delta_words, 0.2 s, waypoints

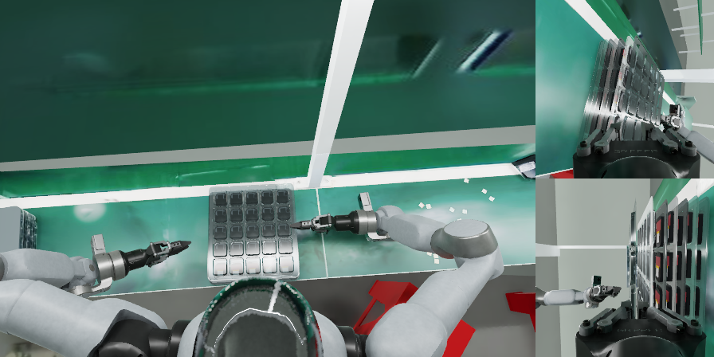R 70 1187 343, -100 0 -5, 0 100 0, 7. L -240 1144 275, 80 46 38, 42 -89 19, 28. Camera 1287, -1 92 39, 100 1 0

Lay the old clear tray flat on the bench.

R right 1 up 6 near 1 tipaway 0 close 7 L right 0 close 1
